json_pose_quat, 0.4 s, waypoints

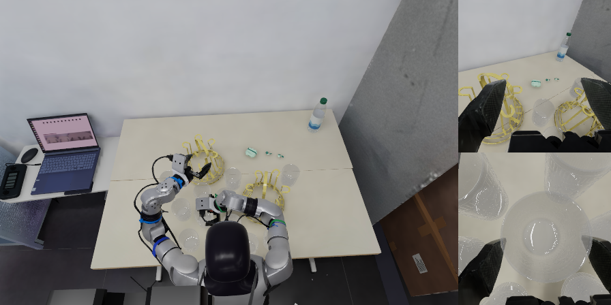R 260 97 77, -5 56 -83, 100 7 -1, 82. L 372 93 331, 78 -60 -20, -58 -80 16, 81. Camera -129 -6 1128, 55 -1 -83, -6 -100 -3
{"right": {"position": [0.260, 0.097, 0.077], "rotation": [0.218, -0.653, -0.699, -0.194], "gripper": 0.082}, "left": {"position": [0.372, 0.093, 0.331], "rotation": [0.252, 0.750, -0.191, 0.581], "gripper": 0.081}}

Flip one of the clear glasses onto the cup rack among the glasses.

{"right": {"position": [0.259, 0.107, 0.054], "rotation": [0.216, -0.655, -0.698, -0.192]}, "left": {"position": [0.374, 0.076, 0.318], "rotation": [0.360, 0.743, -0.187, 0.532]}}
